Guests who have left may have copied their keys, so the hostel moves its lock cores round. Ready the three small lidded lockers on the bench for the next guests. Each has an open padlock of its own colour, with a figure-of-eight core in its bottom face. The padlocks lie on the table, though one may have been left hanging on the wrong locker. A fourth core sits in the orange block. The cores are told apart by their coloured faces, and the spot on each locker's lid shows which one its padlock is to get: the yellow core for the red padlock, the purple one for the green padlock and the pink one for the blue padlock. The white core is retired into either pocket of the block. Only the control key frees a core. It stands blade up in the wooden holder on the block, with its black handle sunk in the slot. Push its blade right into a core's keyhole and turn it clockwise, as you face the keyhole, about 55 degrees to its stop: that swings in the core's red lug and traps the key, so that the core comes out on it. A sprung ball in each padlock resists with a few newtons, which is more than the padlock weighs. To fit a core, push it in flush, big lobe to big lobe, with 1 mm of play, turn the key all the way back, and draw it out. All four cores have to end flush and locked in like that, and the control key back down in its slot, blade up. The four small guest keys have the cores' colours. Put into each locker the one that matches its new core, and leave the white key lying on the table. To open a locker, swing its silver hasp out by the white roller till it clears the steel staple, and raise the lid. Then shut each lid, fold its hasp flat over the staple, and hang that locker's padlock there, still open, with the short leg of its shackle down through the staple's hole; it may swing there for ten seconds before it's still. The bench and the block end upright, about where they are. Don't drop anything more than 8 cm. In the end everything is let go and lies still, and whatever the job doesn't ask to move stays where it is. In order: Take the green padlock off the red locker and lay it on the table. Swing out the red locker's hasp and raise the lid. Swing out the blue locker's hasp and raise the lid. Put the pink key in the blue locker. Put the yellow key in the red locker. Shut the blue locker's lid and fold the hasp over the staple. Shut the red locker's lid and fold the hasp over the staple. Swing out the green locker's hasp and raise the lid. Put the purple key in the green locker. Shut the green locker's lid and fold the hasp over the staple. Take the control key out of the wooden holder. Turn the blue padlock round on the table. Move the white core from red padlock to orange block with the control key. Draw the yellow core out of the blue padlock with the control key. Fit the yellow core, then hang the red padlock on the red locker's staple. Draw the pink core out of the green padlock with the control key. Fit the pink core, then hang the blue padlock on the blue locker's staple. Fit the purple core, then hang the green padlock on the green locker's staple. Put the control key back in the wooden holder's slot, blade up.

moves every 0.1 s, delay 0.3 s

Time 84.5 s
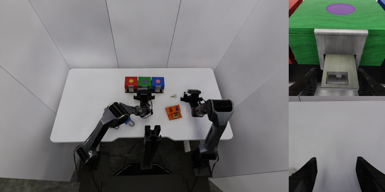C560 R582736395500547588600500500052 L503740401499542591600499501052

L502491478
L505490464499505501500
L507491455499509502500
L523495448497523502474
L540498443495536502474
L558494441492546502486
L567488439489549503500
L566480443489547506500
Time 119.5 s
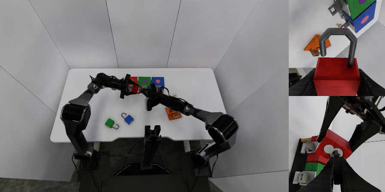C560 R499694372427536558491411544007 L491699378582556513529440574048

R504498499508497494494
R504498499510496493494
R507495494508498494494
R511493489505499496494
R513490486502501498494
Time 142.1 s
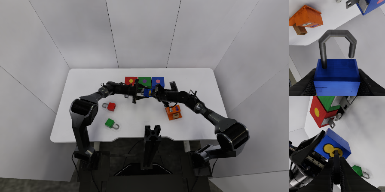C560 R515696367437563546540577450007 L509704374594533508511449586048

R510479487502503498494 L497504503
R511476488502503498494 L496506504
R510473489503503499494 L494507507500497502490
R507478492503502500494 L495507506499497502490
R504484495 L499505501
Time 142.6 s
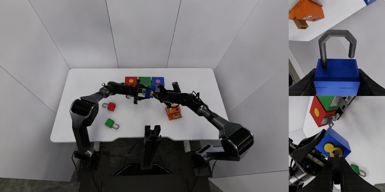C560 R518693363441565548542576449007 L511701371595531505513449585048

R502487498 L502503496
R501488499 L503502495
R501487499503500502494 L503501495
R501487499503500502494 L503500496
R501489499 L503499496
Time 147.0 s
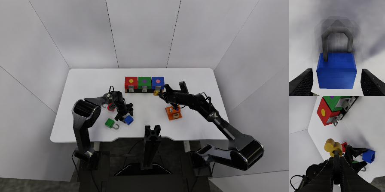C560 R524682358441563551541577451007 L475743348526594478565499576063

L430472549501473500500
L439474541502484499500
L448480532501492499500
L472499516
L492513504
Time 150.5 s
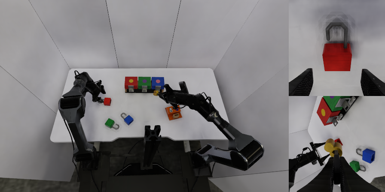C560 R524682358441563551541577451007 L433734381532595497509500600063

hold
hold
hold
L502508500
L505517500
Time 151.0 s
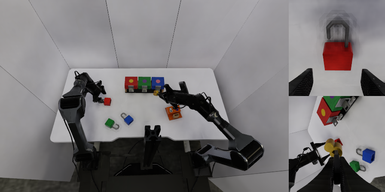C560 R524682358441563551541577451007 L433735381534594497509500600063

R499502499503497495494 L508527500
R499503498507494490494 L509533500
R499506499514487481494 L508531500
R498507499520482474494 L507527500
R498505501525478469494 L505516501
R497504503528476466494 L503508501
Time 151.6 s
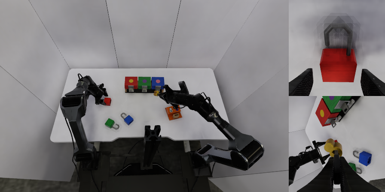C560 R524683358444565551548576457007 L436743380534594497508500600063

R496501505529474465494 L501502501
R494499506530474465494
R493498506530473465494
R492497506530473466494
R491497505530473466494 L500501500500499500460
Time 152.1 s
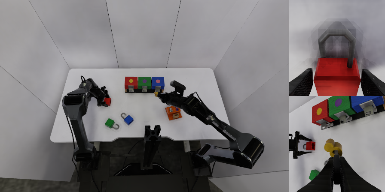C560 R525685357455568558584554502007 L437748381534594498508500600063

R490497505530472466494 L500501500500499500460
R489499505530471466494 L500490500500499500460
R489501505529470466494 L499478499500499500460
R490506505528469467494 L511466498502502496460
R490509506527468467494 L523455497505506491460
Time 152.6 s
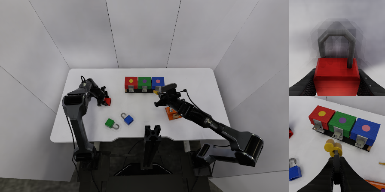C560 R523682359461560570587500549007 L437749381534594498508500600048

R487512504527466469494 L543446497512511485490
R487514504526465471494 L560441496518515480490
R485514502525466475494 L569439494522516479490
R484512501524467478494 L571438493524516479490
R483508499525469483494 L571438494523515480490
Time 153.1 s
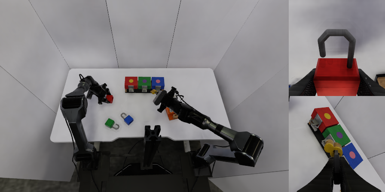C560 R521684360455552573552449568007 L443738380540592501512494599048

R482505498525470485494 L570438495522515480490
R481502500524473489494 L568441495519515480490
R480500503522478493494 L565443495517515479490
R478503507513486497494 L551453496513512483490
R476507510506492500494 L539459497510510486490
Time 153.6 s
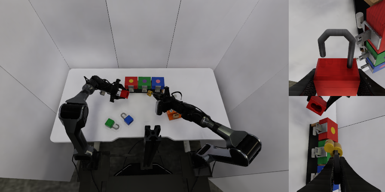C560 R516688361436542564497415553007 L474714378567573514528458586048

R483506509501497502494 L522471498506507491490
R489500506 L511480499504504494490
R492496502500499503494 L505486499503502497490
R492495501499499503494 L503489500502502498490
R493495501499499503494 L502489500502502498490
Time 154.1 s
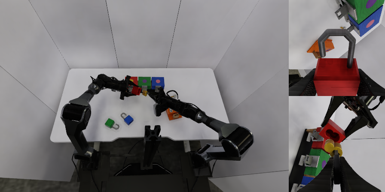C560 R511691364429538559483409538007 L491702377581558512530442576048

R494497501499500503494 L502489500502502498490
R497499500 L502491499
L501494500
L501495500
L500496500
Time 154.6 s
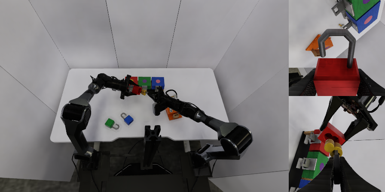C560 R509690364428536559485409538007 L492700377582557512530441575048

L500498500
hold
hold
hold
hold
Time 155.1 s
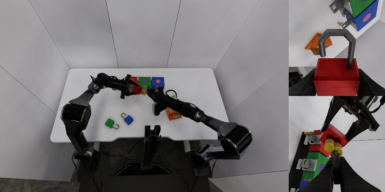C560 R509690364427536559485409538007 L492699377582556512530440574048

hold
R497501502
R493502505
R492503506
R493502507
R496501504
R498500502
hold
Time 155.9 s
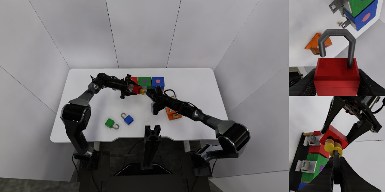C560 R507691365428536559485409538007 L492699377582556512530440574048

hold
hold
hold
R495501504
R491503507
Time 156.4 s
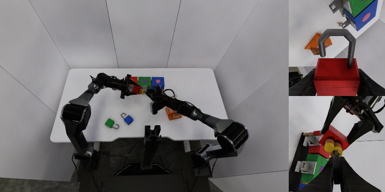C560 R506691366428536559485409538007 L492699377582556512530440574048

R488505510
R487506510
R487505510500499500494
R487505510
R491504506
R495503502 L502499498
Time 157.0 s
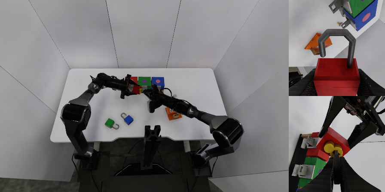C560 R502693369428536559485409538007 L492699377582556512530440574048

L502500498
L502500498
L501500498
L501500498
L501500498
L501500498
L501500498
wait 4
R499500500505497496494
R500500500510495492494
R501500501521491484494
R501500501530487477494
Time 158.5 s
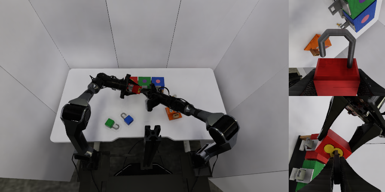C560 R500694371427537558484409538007 L491699377582556513530440574048

R501501501537484470494
R502501501541482467494
R502501500540483468494
R502502500538484470494
R502502500529487476494
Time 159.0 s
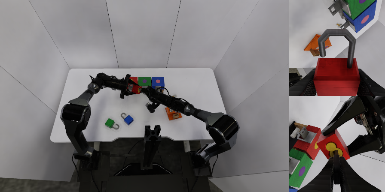C560 R500694372427536558457410502007 L491699378582556513529440574048

R502502500521491483494
R502502500512495490494
R502502500506497495494
R503501500498500501494
R504501499493503505494
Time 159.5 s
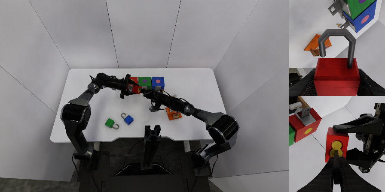C560 R500694372427535559435437457007 L491699378582556513530440574048

R504501499490505507494
R504501498488505509494
R512497491491504507494
R520494484494503504494
R524492483
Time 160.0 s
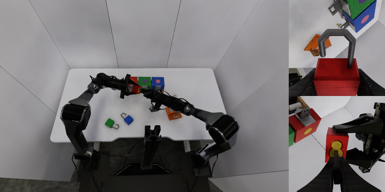C560 R500694372427535558436435459007 L491699378582556513530440574048

R524491485 L496500506
R518493491 L492502512501495501490
R512496495 L492503512501495501490
R509498498 L493502511501495501490
R508499498 L495502509501496501490
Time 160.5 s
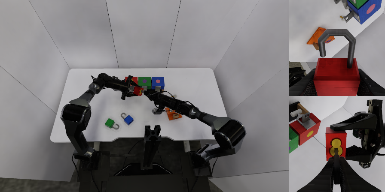C560 R504692367426535557440427466007 L494698374583555507533441574048

R508501499 L497502505
R508502499
R507504500
R506505500
R505505501
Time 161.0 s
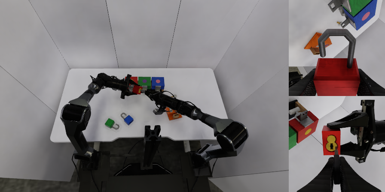C560 R505690366425533557441427466007 L492699377582556512530440574048

R503503501
R502501501
hold
hold
hold
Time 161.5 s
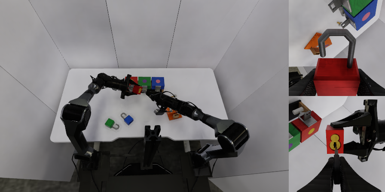C560 R507691366426535558440427467007 L492699377582556512530440574048

hold
R504498496 L498509500504500505490
R509496492 L497518500509499511490
R512495490 L492533501519499521490
R513495489 L489541501529501529490
R508497493 L487542503537503534490
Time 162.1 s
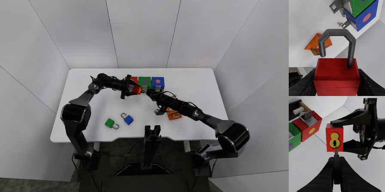C560 R507691365427535558440427467007 L492700377582556512530440574048

R504499496 L486540505541504535490
L488530508538504531490
L491520510534504526490
L494511511530504522490
L495507511528504520490
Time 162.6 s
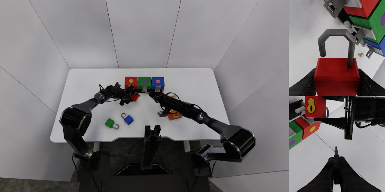C560 R511688362426534558440428467007 L488719375554576536556435551048

L496507512527504520490
L496509511526504521490
L495511512530504528490
L494511513535504533490
L495509513538504537490
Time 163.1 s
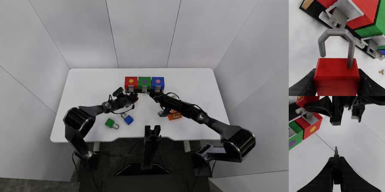C560 R511688362427535558440428467007 L485728377534572560576441528048

L496506512539503539490
L500501513536503536490
L503498513532503532490
L504491521522502520490
L505485527515502509490
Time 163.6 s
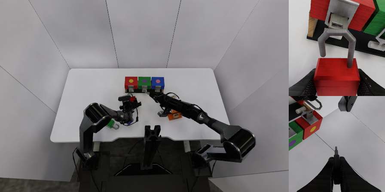C560 R511688362427535558439428467007 L482737380508553584597477505048

L506483522510502503490
L505484515508502501490
L505486508507503501490
L507487506507503501490
L507487505507503501490
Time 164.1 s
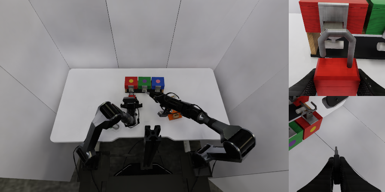C560 R511688362427535558439428467007 L481739386498539592600499502048

L507486505506503501490
L506488505505502500490
L504491503504501500490
L502494502
L501497501
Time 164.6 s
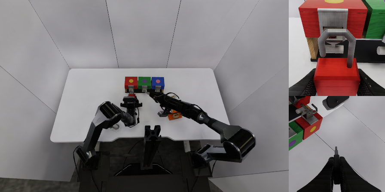C560 R511688362427535558439428467007 L482738387499536593600500501048

hold
hold
hold
L502500506
L503499513500501501490
